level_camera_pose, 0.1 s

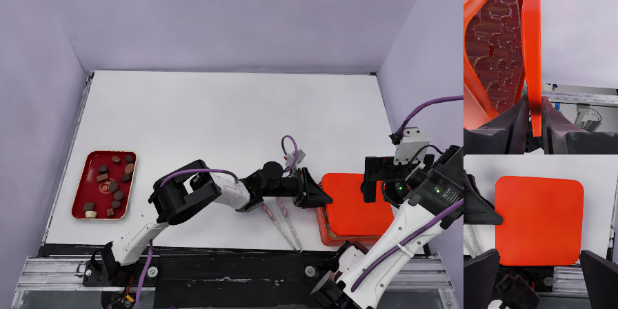R 354 692 330, -2 74 67, 100 -2 5, 83. L 267 852 365, 100 9 2, 9 -100 0, 11. Camera 951, 0 86 52, 100 0 0
R589673333498574567600498505083 L567713341600509502509400500011

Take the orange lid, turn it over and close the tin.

R588674332497575566600500505084 L567717341599514503514401501000
